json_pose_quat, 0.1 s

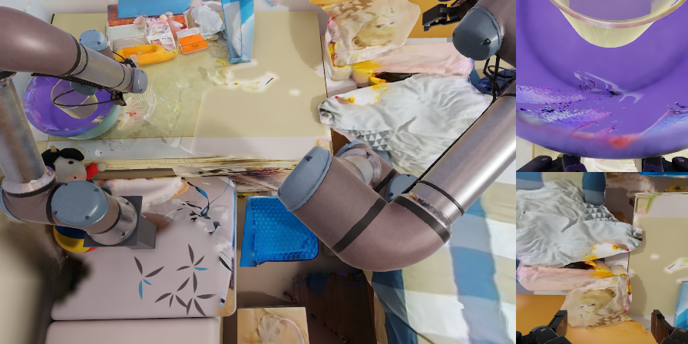R 366 -486 612, 47 -2 -88, 1 100 -1, 87. L 518 486 103, -1 5 -100, 100 0 -1, 53. Camera -234 -23 1217, 36 -1 -93, -2 -100 1
{"right": {"position": [0.366, -0.486, 0.612], "rotation": [0.241, 0.002, 0.971, -0.008], "gripper": 0.087}, "left": {"position": [0.518, 0.486, 0.103], "rotation": [0.021, -0.706, -0.708, -0.016], "gripper": 0.053}}

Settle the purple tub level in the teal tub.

{"left": {"position": [0.519, 0.510, 0.104], "rotation": [0.020, -0.706, -0.708, -0.016]}}
